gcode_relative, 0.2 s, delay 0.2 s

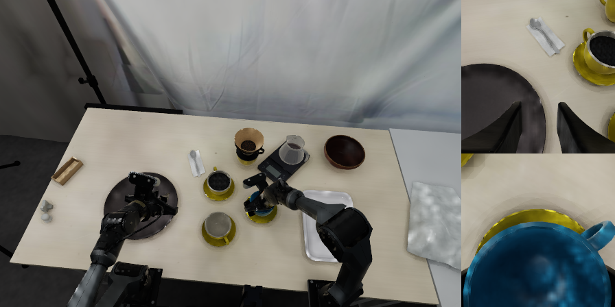R 300 -81 49, 21 13 -97, 51 -86 0, 99. L 236 257 191, 72 -15 -67, -20 -98 0, 29. Camera -137 15 1023, 56 3 -83, 8 -100 2

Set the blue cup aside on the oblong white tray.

T1 G91 G1 X0.0 Y0.0 Z0.0 A-0.2 B0.3 C-0.1 S91.2
T2 G91 G1 X0.0 Y0.0 Z0.0 A0.0 B0.0 C0.0 S29.7
